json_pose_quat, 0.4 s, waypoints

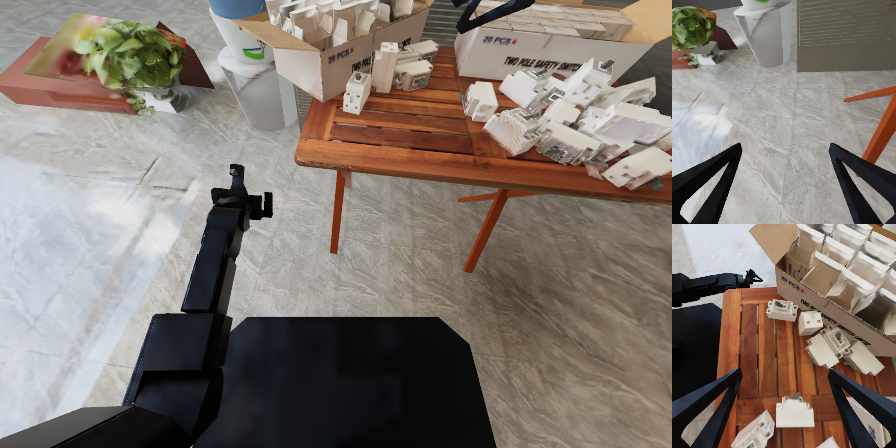R 660 -165 159, 11 58 -81, 98 -20 -1, 99. L 609 261 -228, 83 6 -55, -1 -99 -12, 99. Base. Camera 218 25 286, 50 -1 -86, 0 -100 1
{"right": {"position": [0.660, -0.165, 0.159], "rotation": [0.197, -0.737, -0.601, -0.237], "gripper": 0.099}, "left": {"position": [0.609, 0.261, -0.228], "rotation": [0.052, -0.879, 0.033, -0.473], "gripper": 0.099}, "base": [0.000, 0.000, 0.000]}

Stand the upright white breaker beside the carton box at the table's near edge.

{"base": [0.020, 0.001, 0.006]}
